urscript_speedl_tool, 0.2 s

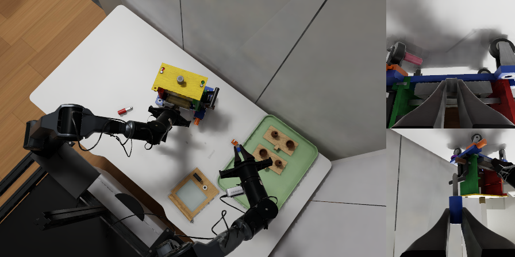R 144 935 134, -21 49 85, -97 1 -25, 14. L -72 1105 319, 24 77 59, -92 0 38, 14. Camera 1191, 0 98 22, 100 0 0

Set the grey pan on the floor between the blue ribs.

speedl(in_tool([0.000, 0.000, 0.000, 0.00, 0.00, 0.00]), a=5) # right
rq_move(255) # right
speedl(in_tool([-0.029, 0.003, 0.026, 0.00, 0.00, 0.00]), a=5) # left
rq_move(255) # left
